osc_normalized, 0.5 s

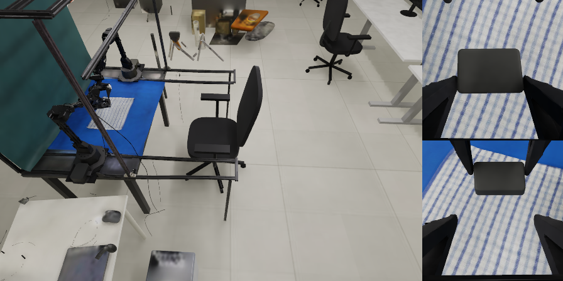R 46 -9 143, -31 79 -53, 93 37 1, 66. L 19 69 129, 20 -55 -81, -94 -35 0, 55. Camera -878 1291 1326, 4 -62 -78, -100 -7 0

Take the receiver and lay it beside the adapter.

[0.000, 0.000, 0.000, 0.000, 0.000, 0.000, -0.99, -0.003, 0.004, 0.001, 0.000, 0.000, 0.000, -0.46]
